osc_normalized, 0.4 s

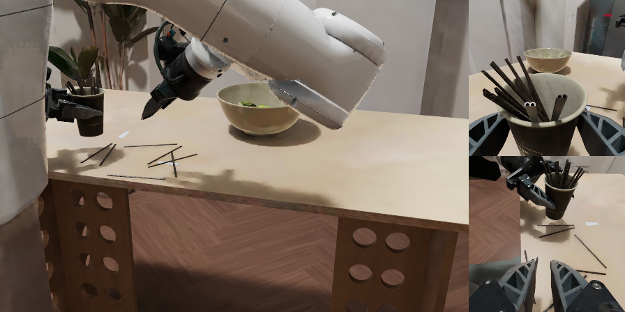R 379 -45 128, 15 73 -67, 99 -12 9, 15. L 433 118 103, 66 -71 -26, -74 -68 0, 63. Camera -513 -510 450, 88 29 -38, 31 -95 0

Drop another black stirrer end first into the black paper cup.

[-0.062, 0.109, -0.149, -0.183, 0.038, 0.140, 0.62, -0.001, 0.000, -0.003, 0.000, 0.000, 0.000, -0.24]
